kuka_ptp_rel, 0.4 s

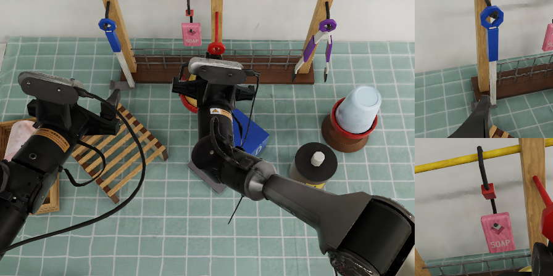R joints 52 113 -80 79 -49 -51, 452 9 204, 97 4 -22, -1 -98 -19, 13. L joints -16 64 -47 15 11 -17, 356 204 252, 88 -22 -43, -24 -97 0, 74. Camera -4 -1 862, 41 2 -91, 2 -100 -2

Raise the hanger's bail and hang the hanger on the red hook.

R: PTP_REL {A1 -1.63, A2 2.91, A3 -2.72, A4 -1.49, A5 0.80, A6 -0.37}
R: GRIP(0.0)
L: GRIP(74.3)
